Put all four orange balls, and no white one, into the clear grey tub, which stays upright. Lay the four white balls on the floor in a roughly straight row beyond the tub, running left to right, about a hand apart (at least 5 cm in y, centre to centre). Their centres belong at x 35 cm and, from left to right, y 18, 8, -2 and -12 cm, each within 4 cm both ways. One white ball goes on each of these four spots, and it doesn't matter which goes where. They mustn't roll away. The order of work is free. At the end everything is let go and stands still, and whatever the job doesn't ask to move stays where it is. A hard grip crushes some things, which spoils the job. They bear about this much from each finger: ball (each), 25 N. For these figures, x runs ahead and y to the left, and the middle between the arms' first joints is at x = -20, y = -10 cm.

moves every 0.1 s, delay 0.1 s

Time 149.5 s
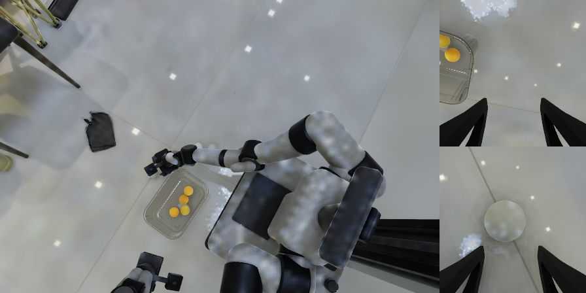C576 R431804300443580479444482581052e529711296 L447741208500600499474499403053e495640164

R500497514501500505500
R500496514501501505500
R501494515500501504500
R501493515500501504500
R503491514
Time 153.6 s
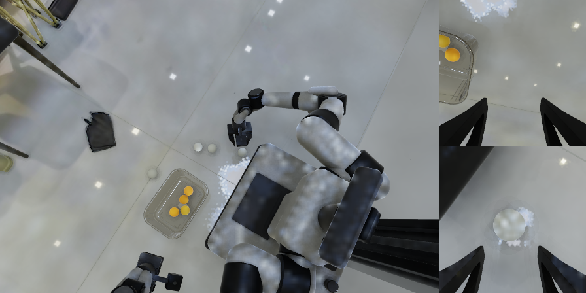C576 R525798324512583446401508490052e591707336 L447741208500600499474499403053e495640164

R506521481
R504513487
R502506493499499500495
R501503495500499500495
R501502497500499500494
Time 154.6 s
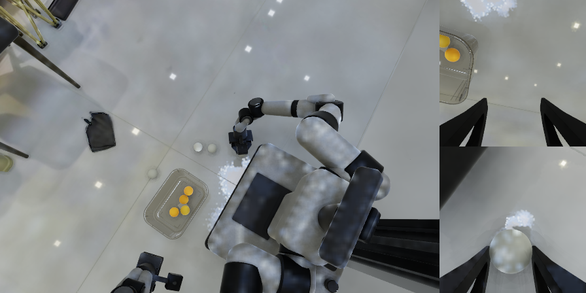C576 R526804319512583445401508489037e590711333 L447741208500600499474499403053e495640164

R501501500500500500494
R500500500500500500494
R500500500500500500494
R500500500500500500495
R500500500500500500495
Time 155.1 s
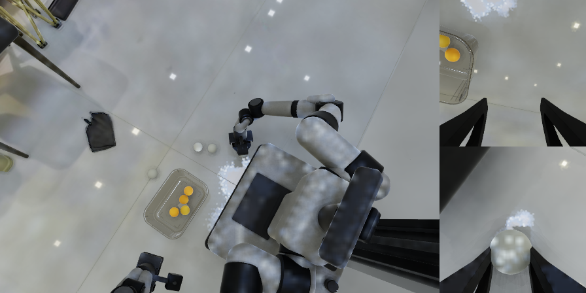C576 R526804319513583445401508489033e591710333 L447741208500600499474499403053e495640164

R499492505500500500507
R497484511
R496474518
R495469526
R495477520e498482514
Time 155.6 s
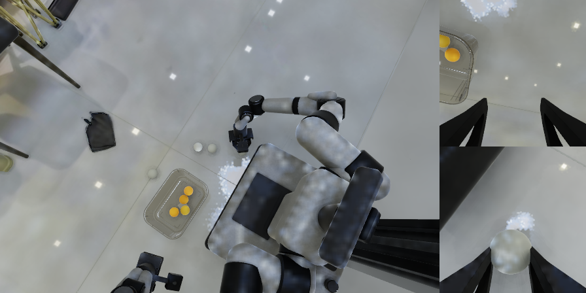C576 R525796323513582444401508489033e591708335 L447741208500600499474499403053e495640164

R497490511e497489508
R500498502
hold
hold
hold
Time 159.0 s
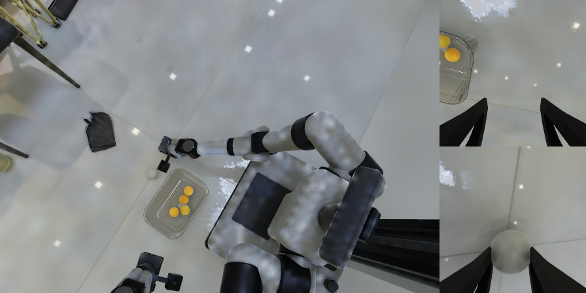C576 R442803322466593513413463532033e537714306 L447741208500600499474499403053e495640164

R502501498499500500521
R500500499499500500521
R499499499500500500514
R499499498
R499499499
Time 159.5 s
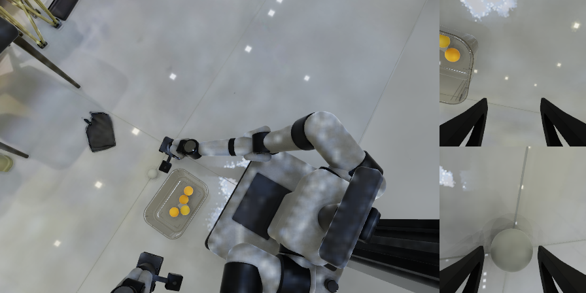C576 R443803322465593513413463532053e539715307 L447741208500600499474499403053e495641164

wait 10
R502498509 L504501510
R504495520 L508502519501499500500
R507486528 L515504537
R510479533 L519505546502498500500
R516467533501499499500 L523508556503498500500
R525462531501498498500 L526510557
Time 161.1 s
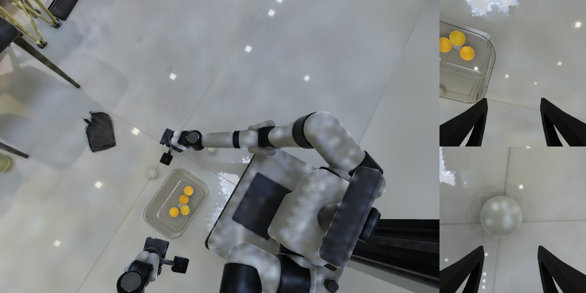C576 R445795331465593511413463532053e547714315 L452743224497600500477499403053e494652163

R542467535501497496500 L528509561503498499500
R555475536501496494500 L529509563504497499500
R563482534502496493500 L528508563504498499500
R563481532502496493500 L527508563504498499500e495563528
R561478531501495493500 L523506563504498500500e493547535
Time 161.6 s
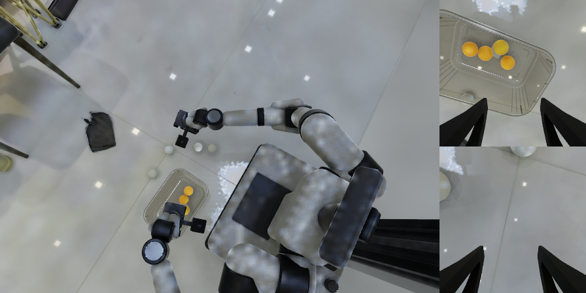C576 R467778345470595510408468525053e570709332 L467749253500600502481502402053e492683167

R559476534501495493500 L516503559503498503500
R559476534502495493500 L514510556502497502500
R560477531501495493500 L520516555502498500500e496531542
R560477530501495493500 L519521553502498500500e495522542
R560476532502495493500 L514520552503498502500
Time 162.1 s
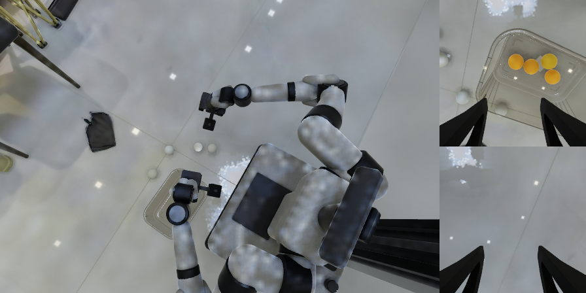C576 R495765359479597508404478516053e591689344 L477757279498600504484504401053e491703186

R558474531502494494500 L514526552504497502500
R558474531502494494500 L521532552503498500500e504518544
R551476528502496494500 L522537550503498499500e504513545
R543479524502497495500 L518535549503498501500
R528484516501497497500 L514532551503497502500
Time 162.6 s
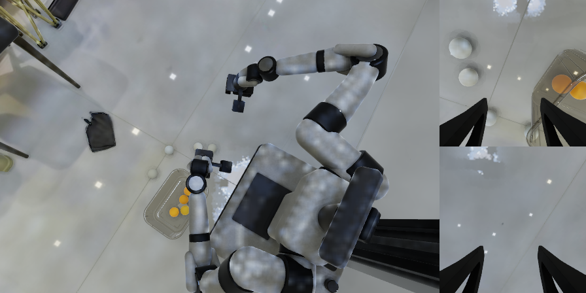C576 R519754372487599508401486507053e600661349 L484773302495600508488507401053e493712207

R521487514 L521535551503498500500
R509492509 L522532542502498499500
R504495505 L517526535502498499500e512504536
R500497503 L512517527e507500527
R499497502 L508512519
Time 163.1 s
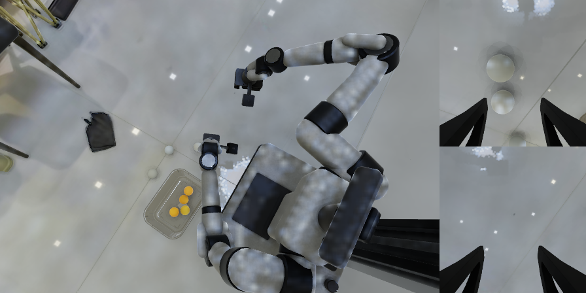C576 R525752375489599509401488506053e601651348 L492789321496599509491509401053e499717225

R499497502 L502504511
R499497502 L501501505
R500498502
hold
hold
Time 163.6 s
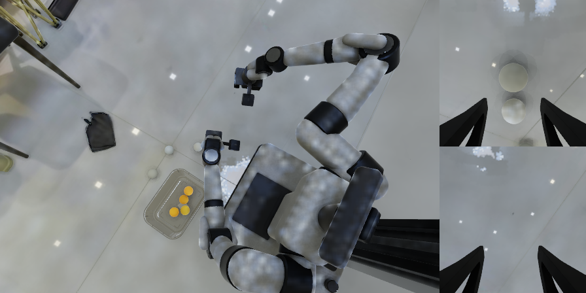C576 R524751375488599509401488506053e601651348 L493789323495599510491510401053e500717229

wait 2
L499506501
L499512501
L499515501
L501515502
L502512502
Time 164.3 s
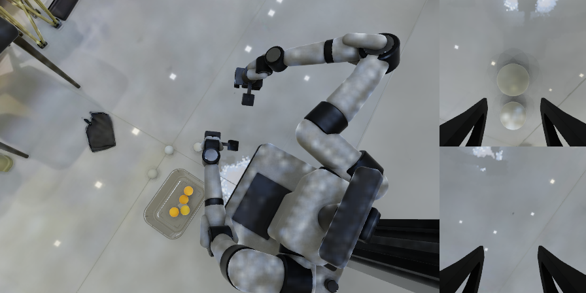C576 R524751375488599509401488506053e601651348 L491795324494599510492510401053e501717231

L502511502
L501513502
L502515501
L503515501
L503513502
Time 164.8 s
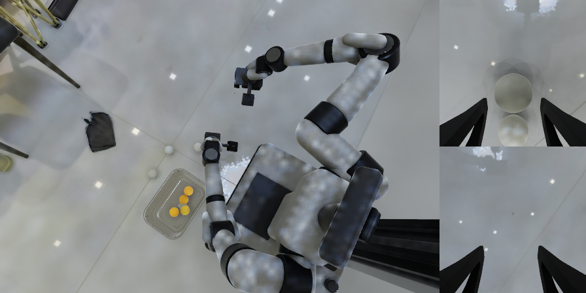C576 R524751375488599509401488506053e601651348 L491801325494599510492510401053e503717235

L502511502
L502505502501500500495
L503501501500500500495
L503500500500500499494
L501500500500500499494
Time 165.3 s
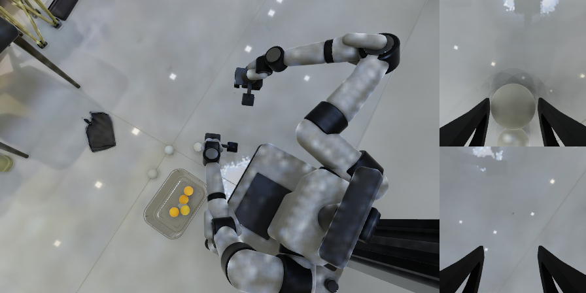C576 R524751375488599509401488506053e601651348 L491804325494599511492510401047e504717237

L502500500500500500494
L502499501500500500494
L502500500500500500494
L500500500500500500494
L500500500500500500494
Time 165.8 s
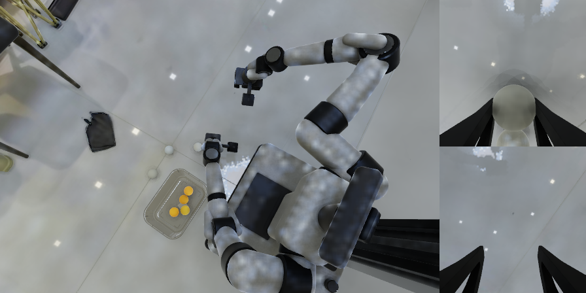C576 R524751375488599509401488506053e601651348 L491804325494599511492510401035e504717237

L500500500500500500494
L500500500500500500494
L500500500500500500495
L500500500500500500495
L501490499500500500507
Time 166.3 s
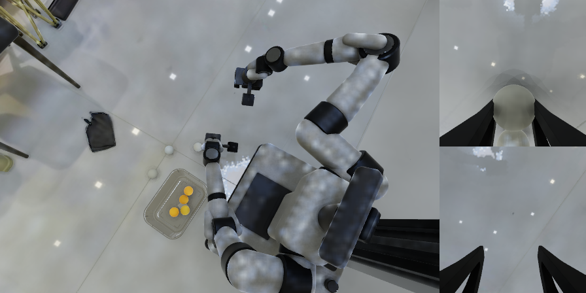C576 R524751375488599509401488506053e601651348 L491804325494599511492510401033e504717236

L501480498
L501470495
L500469490
L497481491
L496495495
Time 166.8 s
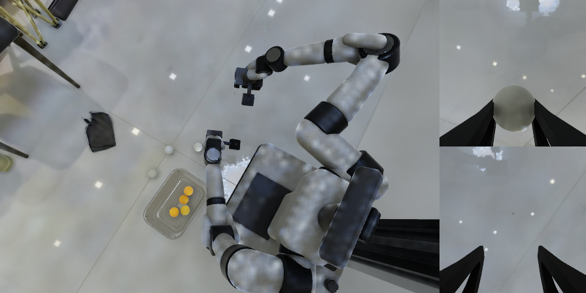C576 R524751375488599509401488506053e601651348 L493790326494599513492512401033e502718231

L498504494
L499504494
L499504495
L499504495
L499503496
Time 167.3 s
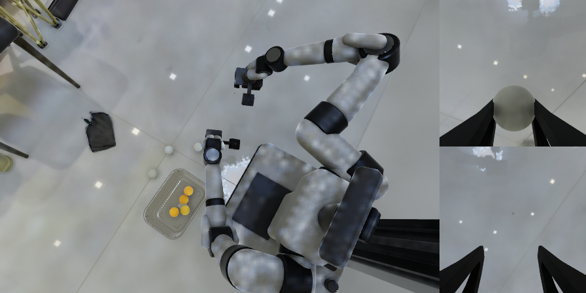C576 R524751375488599509401488506053e601651348 L492791325494599512492512401033e501718230

L499501497
hold
hold
hold
hold
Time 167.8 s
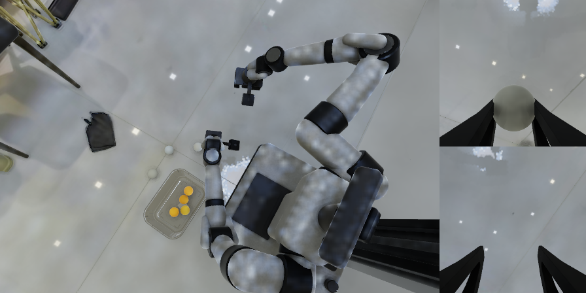C576 R524751375488599509401488506053e601651348 L492791324494599511492511401033e501717228

L495491498500497500500
L490483496501494500500
L475474489502490501500
L462471482502486502500
L449471474501483502500
L448473472501483502500
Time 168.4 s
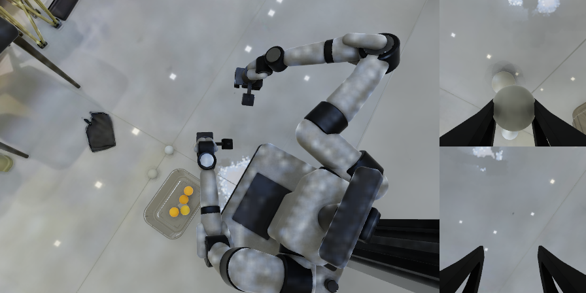C576 R524751375488599509401488506053e601651348 L479780317491599511511512401033e497716221

L448474471502483502500
L448474472502483502500e484487477
L449480472502483502500e484485481
L448482473501484503500
L447491473502484502500
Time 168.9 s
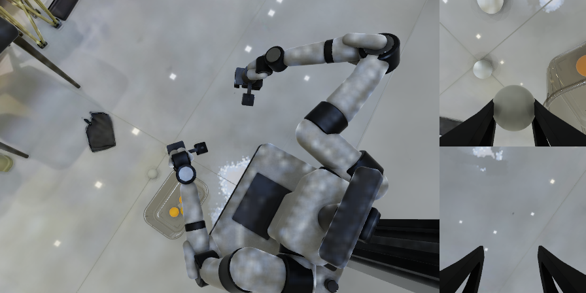C576 R524751375488599509401488506053e601651348 L454770303485598510540515409033e491712211

L447498473502483502500
L447512472502482502500
L448523471502482502500
L452531474503482502500e499500509
L457536479503483501500e500502518
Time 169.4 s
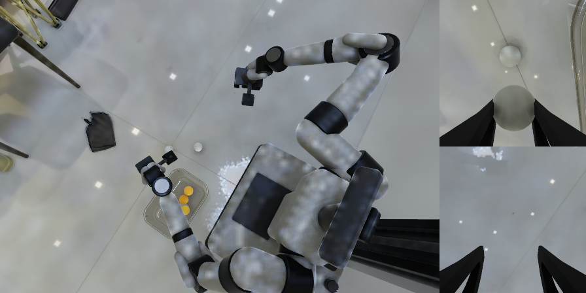C576 R524751375488599509401488506053e601651348 L426775287478597507565520427033e489710211

L461539482503484501500
L460537485503484502500
L475535492502490502500
L488531499503494501500
L500525504503499501500
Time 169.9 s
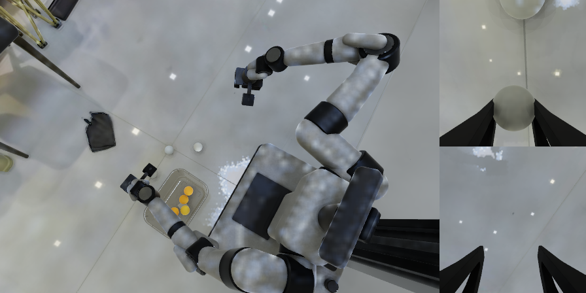C576 R524751375488599509401488506053e601651348 L412796277477597503581521445033e489710222

L506521503
L508515502
L508512501
L507509501
L505508500
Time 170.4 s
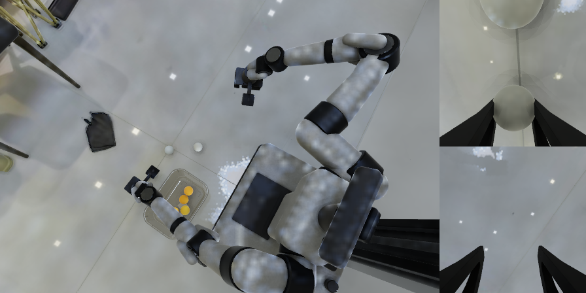C576 R524751375488599509401488506053e601651348 L414802276476597505581522445033e489710226

L503505501500501501521
L502503502500501501521
L502502503500501500514
L502502503
L502502503
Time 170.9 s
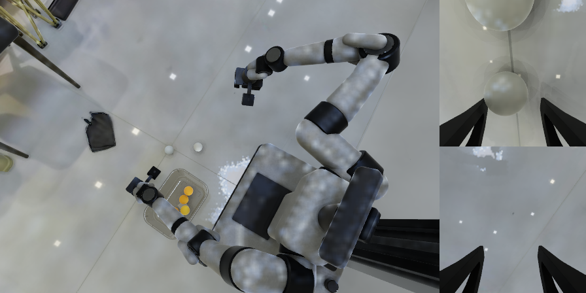C576 R524751375488599509401488506053e601651348 L415804276477597504581522445053e490710226

L500500503
hold
hold
hold
hold
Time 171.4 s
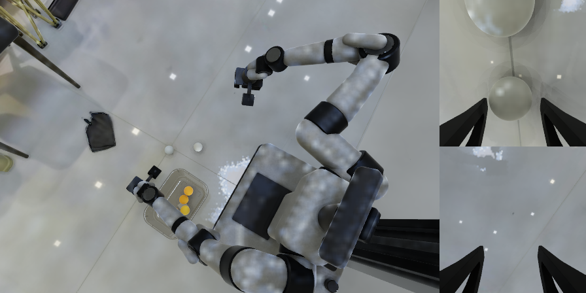C576 R524751375488599509401488506053e601651348 L414803276476597505580523445053e489710226

hold
L493497495
L486493490
L481485488
L479476492
L485471492
L492469493
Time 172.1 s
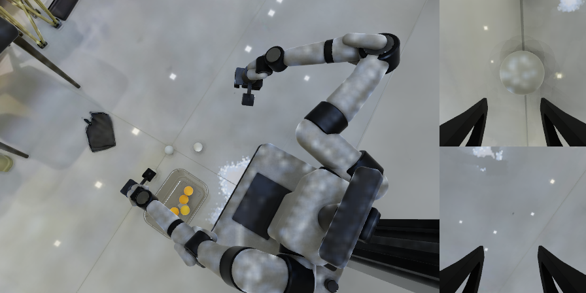C576 R524751375488599509401488506053e601651348 L409797273476597505580523444053e488709223

L508468503500501500500
L524472509500502498500
L540473521500504497500
L545471526500504497500
L547470529500505497500
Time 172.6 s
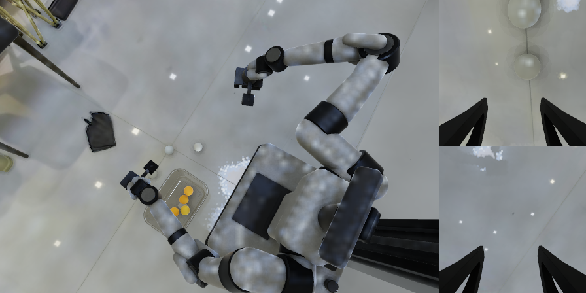C576 R524751375488599509401488506053e601651348 L420779283476597508577523440053e490712212

L547471529500505497500
L548475530500504497500
L547478531500504498500
L550489534500505498500
L553495540501505497500
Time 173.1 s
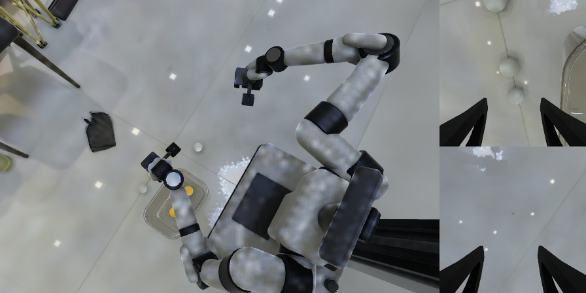C576 R524751375488599509401488506053e601651348 L443769299480598510572521434053e493713213

L552509539501505497500e507503524
L550519537501505497500e509504526
L545532533500505498500
L543536533501504498500
L539535528501504498500
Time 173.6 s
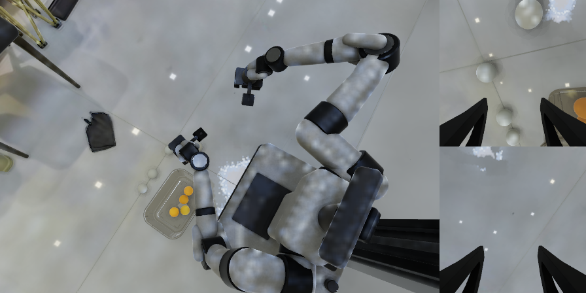C576 R524751375488599509401488506053e601651348 L465779317484598513567520428053e498716224

L536531524501504497500
L524520518501503498500
L518513514
L509506507
L506503503
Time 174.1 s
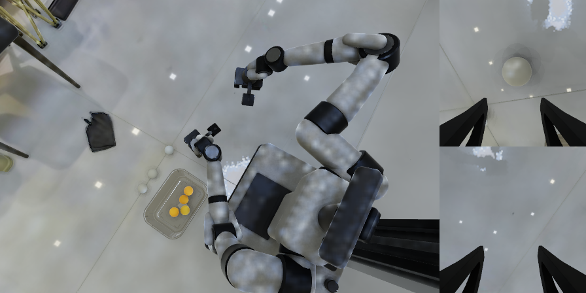C576 R524751375488599509401488506053e601651348 L476789324488598514565519426053e504719232

L502501500
L502500500
L502500500
L502500500
L502500500
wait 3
L500507500
L500513501
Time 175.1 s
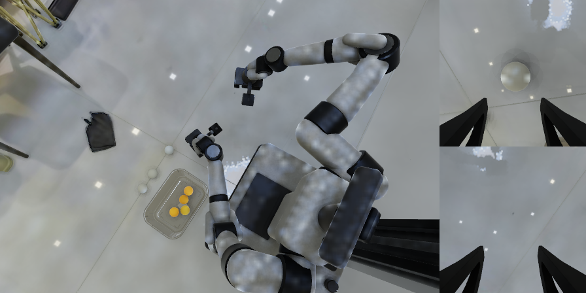C576 R524751375488599509401488506053e601651348 L476790325487598514564519426053e505719234

L500516502
L498514503
L498510504
L498510504
L497512504
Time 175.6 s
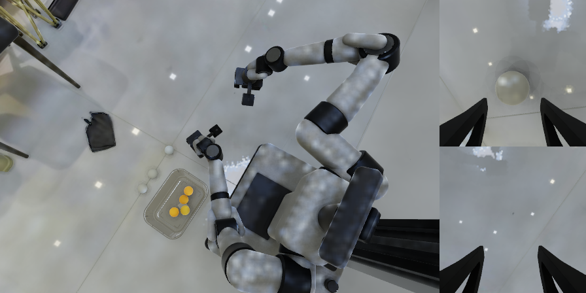C576 R524751375488599509401488506053e601651348 L476797326488598514564519425053e507719237

L497514503
L498514503
L499508503
L499506503
L498507504
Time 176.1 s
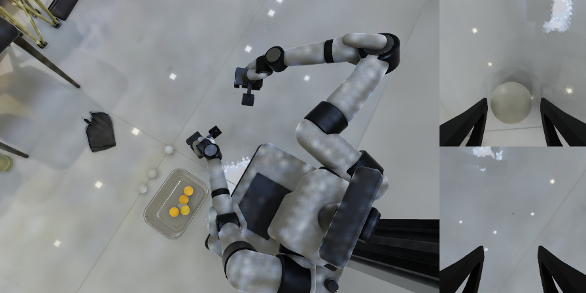C576 R524751375488599509401488506053e601651348 L475803326488598514564519425053e508719240

L498505502500500500495
L499501501500500500495
L499499502501500500494
L499499502501500500494
L499499502501500500494
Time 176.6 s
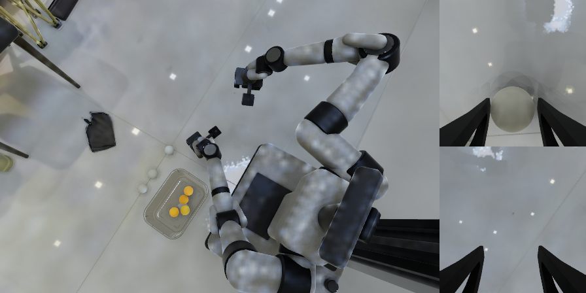C576 R524751375488599509401488506053e601651348 L475804326488598514564519425044e508718242

L499499501500500500494
L499499501500500500494
L500499501500500500494
L499500500500500500494
L499500499500500500494
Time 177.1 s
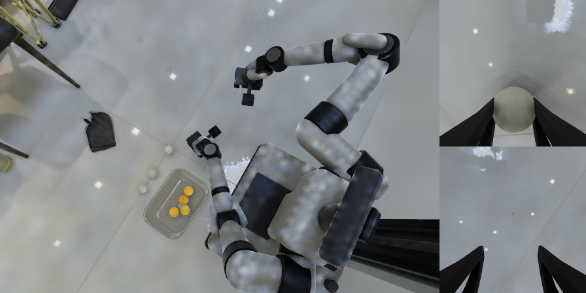C576 R524751375488599509401488506053e601651348 L475804327488598514564519425033e508718242

L499500500500500500494
L500500499500500500495
L500500500500500500495
L501491498500500500507
L502481497
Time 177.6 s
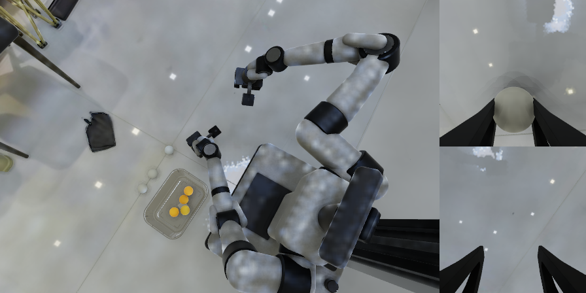C576 R524751375488599509401488506053e601651348 L475803327488598514563519425033e507718240

L504471494
L504468491
L501480492
L499494495
L501503495
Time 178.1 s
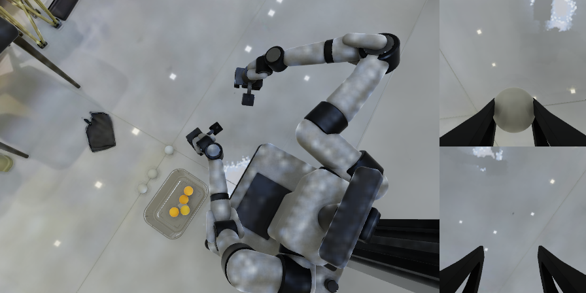C576 R524751375488599509401488506053e601651348 L476791326486598516563521425033e505719234

L502503495
L503503496
L502502497
hold
hold
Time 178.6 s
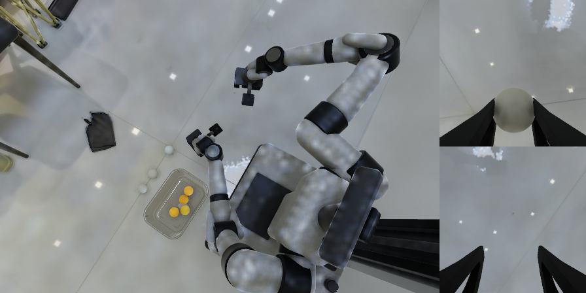C576 R524751375488599509401488506053e601651348 L477792325487598515563519425033e505719233

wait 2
L495492496500498500500
L489484491500497500500
L478469485501495501500
L471460480501493502500
L462458473501491503500
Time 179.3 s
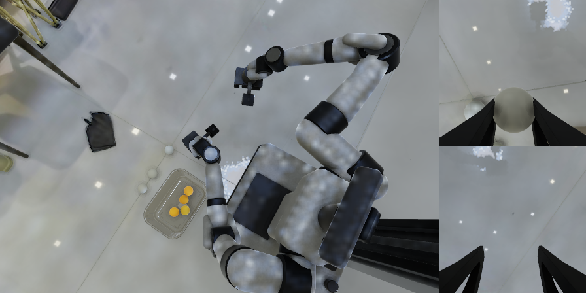C576 R524751375488599509401488506053e601651348 L471782319487598514568519430033e501718227

L459460469501491503500
L451470463501490503500
L449478461501490502500
L451493459500491502500
L453501461500492502500e489490477
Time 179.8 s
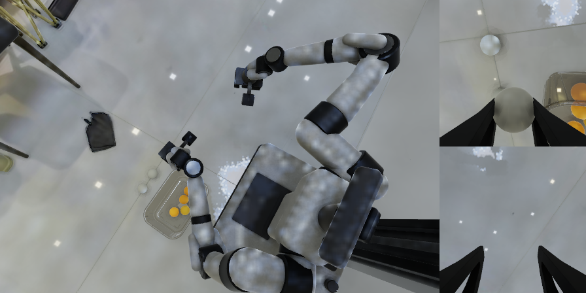C576 R524751375488599509401488506053e601651348 L449769301482598512579522443033e494715215

L457510465501493502500e492493482
L456513467501492503500
L453518464500491503500
L456524463500492501500
L456526462501492501500
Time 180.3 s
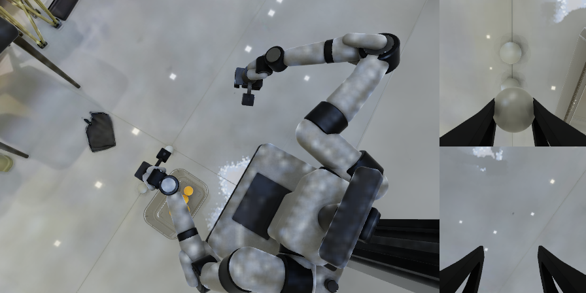C576 R524751375488599509401488506053e601651348 L427776284478597511586524455033e491712208

L455525461501491502500
L456524462501491502500
L456524465501492501500
L461522474502493502500
L463517480503494503500
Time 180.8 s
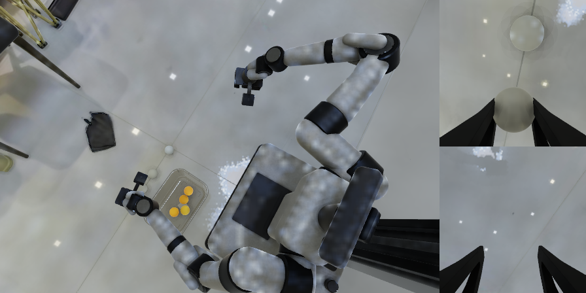C576 R524751375488599509401488506053e601651348 L406790262475597506592525469033e489711211

L479518491503497502500
L492520498
L501518505
L506517507
L505512505
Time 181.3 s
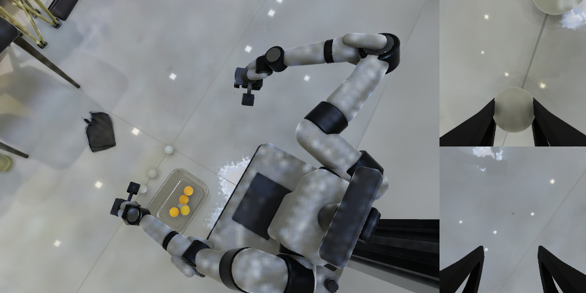C576 R524751375488599509401488506053e601651348 L402800257474596507593527473033e487708219

L506509504
L504506503
L505507502
L502504502500500501521
L500501503500500501521
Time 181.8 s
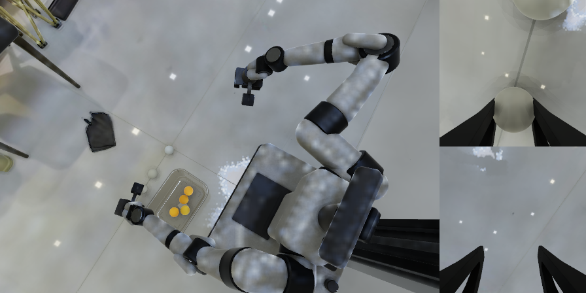C576 R524751375488599509401488506053e601651348 L404803257474596507593527473039e487709221

L500499505500500501514
L499499503
L499499502
L499499504
L499499503
